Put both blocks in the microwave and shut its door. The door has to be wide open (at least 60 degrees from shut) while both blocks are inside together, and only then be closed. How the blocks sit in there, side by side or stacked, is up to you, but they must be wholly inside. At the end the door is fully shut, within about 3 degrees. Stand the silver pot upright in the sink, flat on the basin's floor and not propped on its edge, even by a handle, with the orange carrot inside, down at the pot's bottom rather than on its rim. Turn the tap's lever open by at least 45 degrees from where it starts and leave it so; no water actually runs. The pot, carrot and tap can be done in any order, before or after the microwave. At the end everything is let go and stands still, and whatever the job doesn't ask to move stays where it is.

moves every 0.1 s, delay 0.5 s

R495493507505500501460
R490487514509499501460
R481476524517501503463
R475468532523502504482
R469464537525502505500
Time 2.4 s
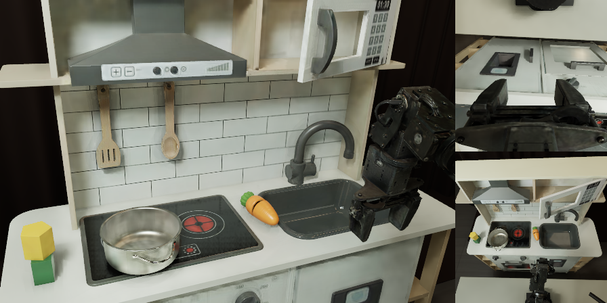C522 R549570361499599513409504459050

R467463539526504506500
R466463538526505507500
R466464537525505507500
R466464539524505507500
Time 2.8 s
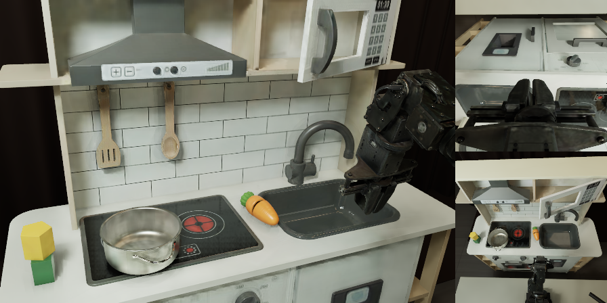C522 R545562367495595531406506465001

R467465541523506507500
R474473544517504504500
R480479546511502501500
R489489540505502499500
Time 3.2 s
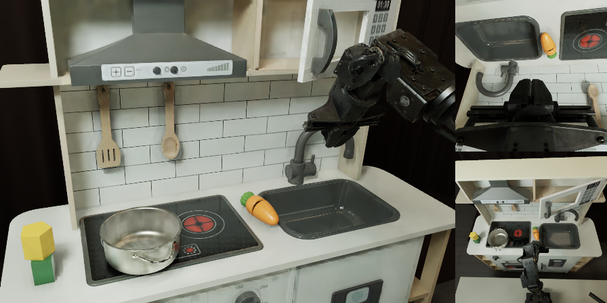C522 R534546382491575566402505480000

R496497534
R499502520499501497500
R499504509
R498504504
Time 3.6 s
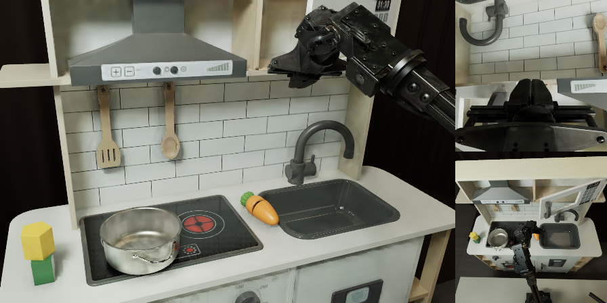C522 R524530398488550586401497488000

R498503503
R498504503
R498503502
hold
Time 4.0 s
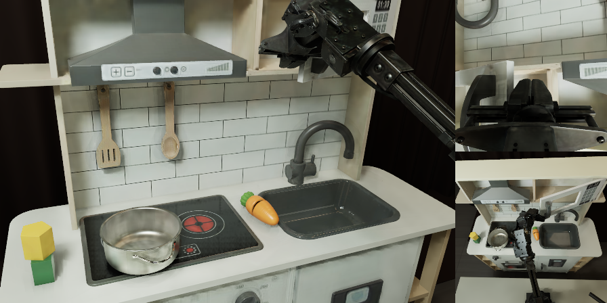C522 R522527408491547588400497491000

hold
hold
hold
R508500494500501500500
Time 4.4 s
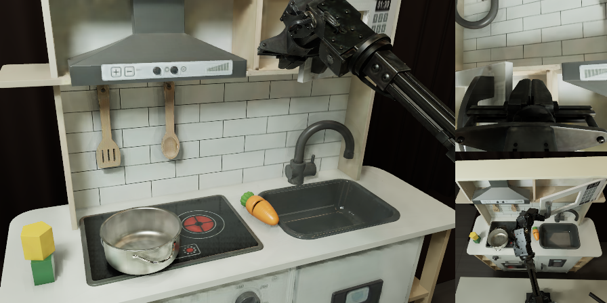C522 R522527408491547588400498491000

R516500488500502500500
R526499482501505500500
R532496478501506501500
R538495475501508501500
R543496474501510501500
R548499474501511500500
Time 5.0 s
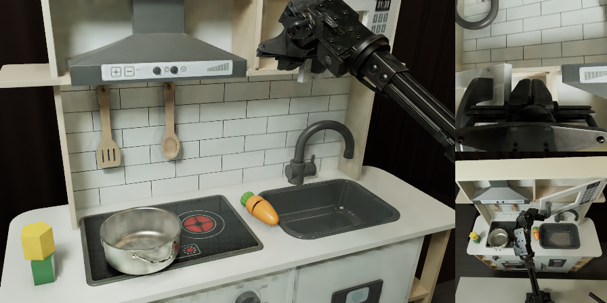C522 R523528408492548587400499491000

R552499473501512500500
R553499475501512501500
R554500477501513502500
R552500483501514501500
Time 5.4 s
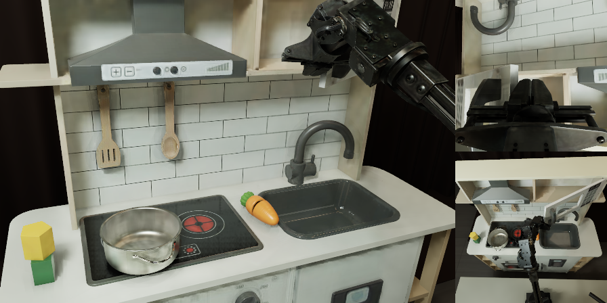C522 R532528401496548588400498497000

R550500487501513501500
R545501490501512501500
R544501490501513501500
R536501492501511500500
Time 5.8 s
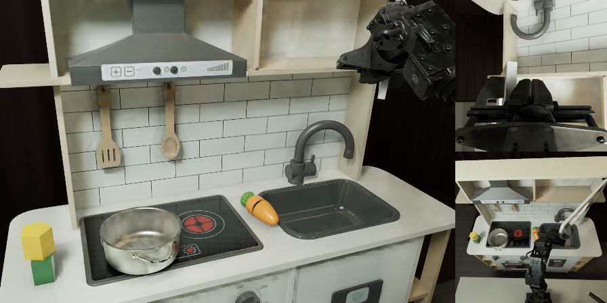C522 R551529392508548587400500509000

R531501493501510500500
R517501495500506501500
R508501497500504501500
R502501498
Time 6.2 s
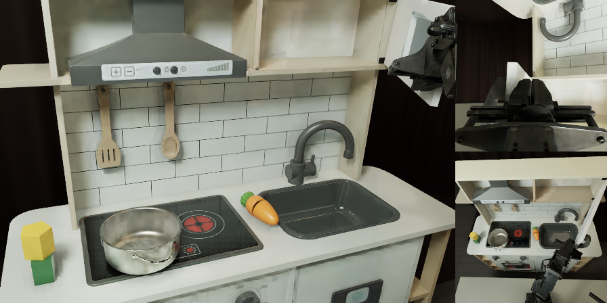C522 R567529388517548586402499519000

hold
hold
hold
hold
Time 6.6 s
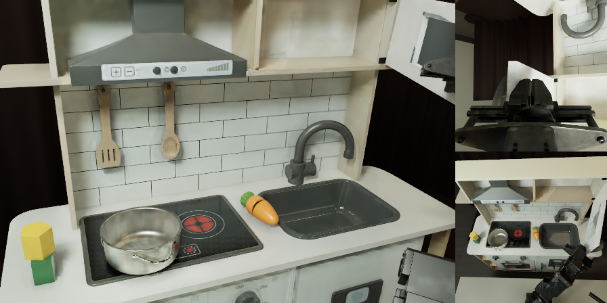C522 R575529386525547585404499528000

R488500500500496500500
R477501500500491500500
R457504498500482500500
R442507494500476500500
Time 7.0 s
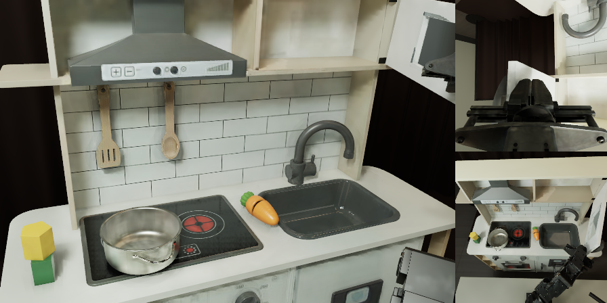C522 R576529386525547585404499529000

R431513489500470500540
R427519486499466500540
R425524484498463499540
R421525482499461499520
R419527481499462499507
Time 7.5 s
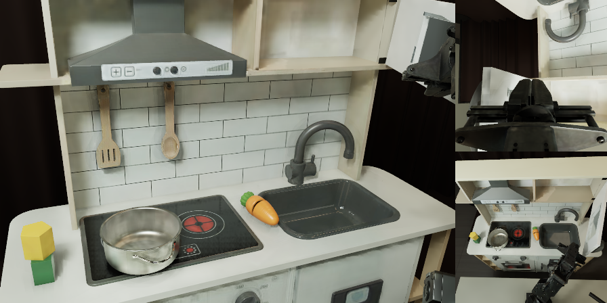C522 R566531386513548587401499516000

R418528479499463499500
R419529479498466499500
R424528479498471498500
R428529482497478496500
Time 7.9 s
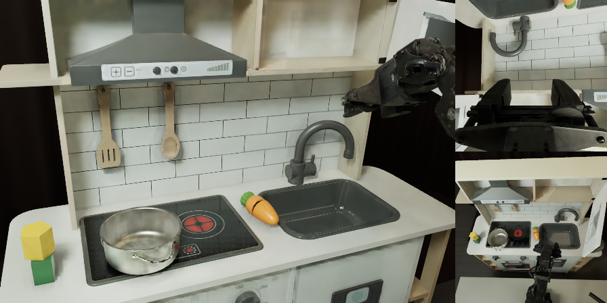C522 R543539383482551584402499480046

R431529483497482496500
R432529484498484496500
R432529484498487497500
R434530484498490496500
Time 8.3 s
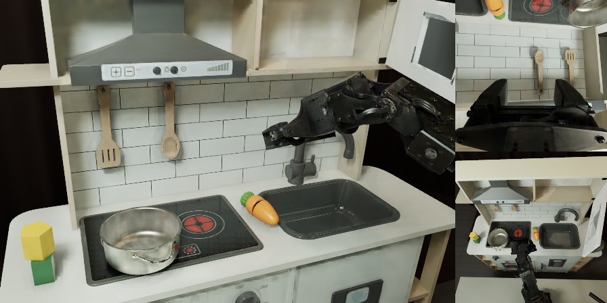C522 R516548376449550570418498442049

R433529484499491496500
R435530487499493496500
R433531489498494496500
R437530495499496496500
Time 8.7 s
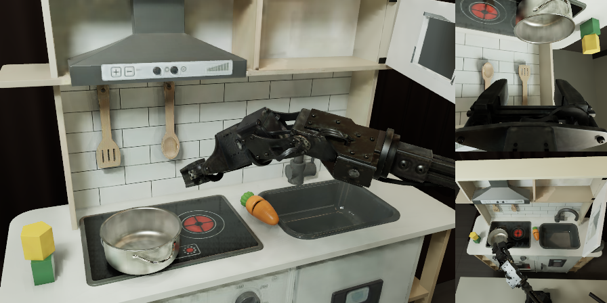C522 R490559372437555556432498426049

R440529499499497497500
R455524501499498497500
R468519501
R484511500
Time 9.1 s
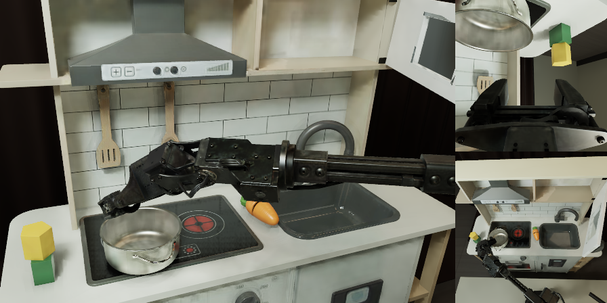C522 R466568368434558549439498420049

R494505499
R497500498
R498498498
R498499498
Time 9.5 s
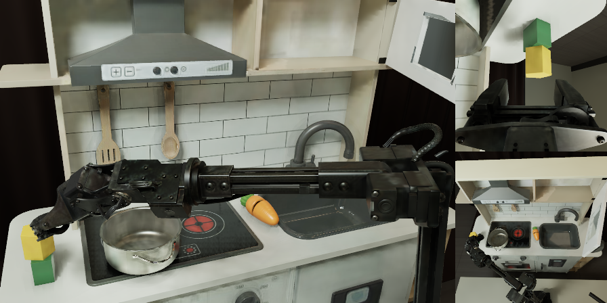C522 R446576369435560547441499419049

R498499498
R498499498
R499500498
hold
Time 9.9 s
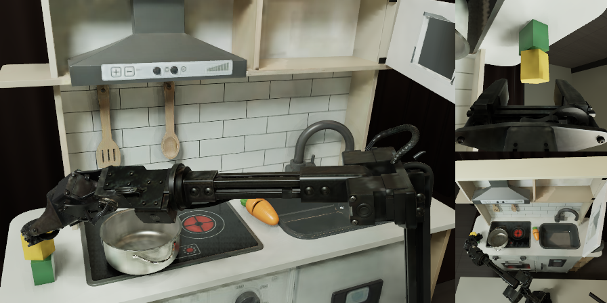C522 R443578369435560546441500419049

hold
hold
hold
R499503503500495500500
R497505506500490500500
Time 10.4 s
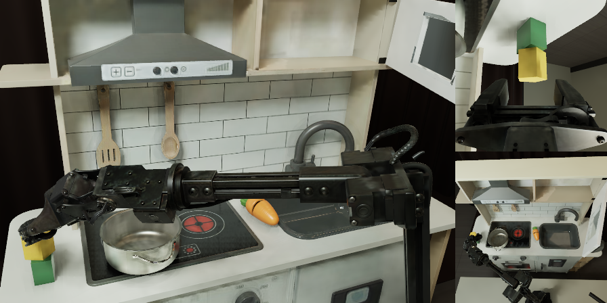C522 R443577368435560546442499419049

R495509514499483500500
R495514521499478500500
R496518526499478500500
R497520528499479500500
R498518522499484500500
R499513518499490500500
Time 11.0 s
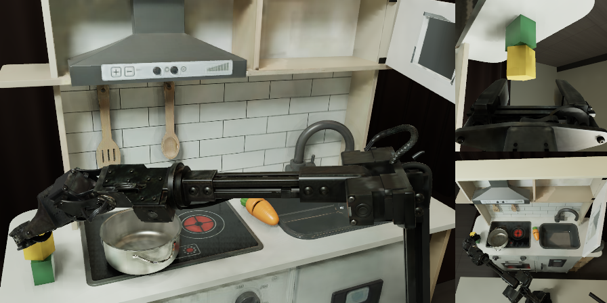C522 R440577366428559536455500411049

R499507510499495499500
R500503506
R501500503
R501499503
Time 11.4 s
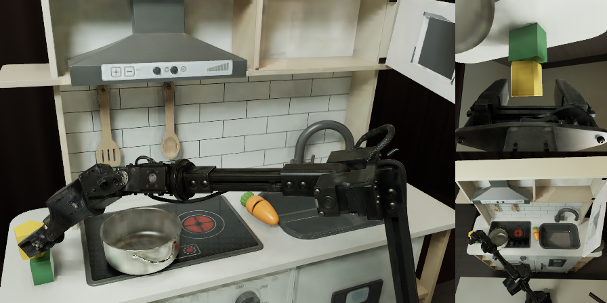C522 R437584372420559509489500401049

R501499503
R501499503
R501499502
hold
